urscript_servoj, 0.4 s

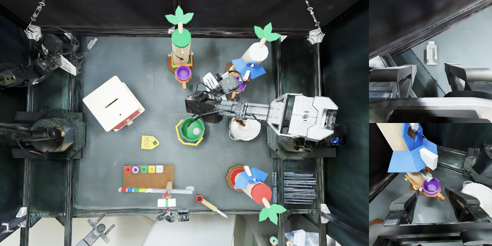R joints -14 27 9 -35 104 148, 184 -212 100, 39 -78 -49, -89 -46 1, 70. L joints 98 6 62 56 -43 -21, 341 389 35, 67 -49 -56, -59 -81 0, 40. Camera 2 -3 852, 6 -3 -100, 0 -100 3
servoj([-0.2366, 0.4750, 0.1625, -0.6078, 1.8135, 2.5874]) # right
rq_move(3) # right
servoj([1.7025, 0.1035, 1.0868, 0.9853, -0.7566, -0.3613]) # left
rq_move(112) # left

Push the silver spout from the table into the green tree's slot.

servoj([-0.2271, 0.4829, 0.1192, -0.5987, 1.8391, 2.5682]) # right
rq_move(0) # right
rq_move(111) # left
